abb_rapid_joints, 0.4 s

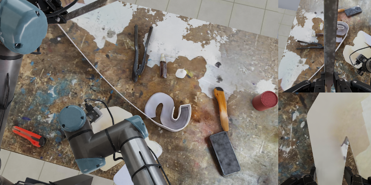R joints 131 -75 104 -116 -85 -108, 308 169 119, -10 3 -99, -53 -85 3, 58. L joints 75 -73 36 -60 -102 243, 571 231 561, 4 -24 -97, -98 -21 1, 20. Camera 286 -52 1174, 23 6 -97, 26 -96 0
T_ROB_R: MoveAbsJ [130.7,-74.6,103.9,-115.9,-85.1,-107.5], vmax, fine, tool0;
T_ROB_R: g_MoveTo 58.2;
T_ROB_L: MoveAbsJ [75.4,-72.7,36.3,-59.7,-102.3,242.9], vmax, fine, tool0;
T_ROB_L: g_MoveTo 19.6;

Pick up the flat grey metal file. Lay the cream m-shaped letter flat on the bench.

T_ROB_R: MoveAbsJ [136.8,-75.5,108.2,-122.9,-90.1,-115.6], vmax, fine, tool0;
T_ROB_R: g_MoveTo 18.7;
T_ROB_L: g_MoveTo 0.4;
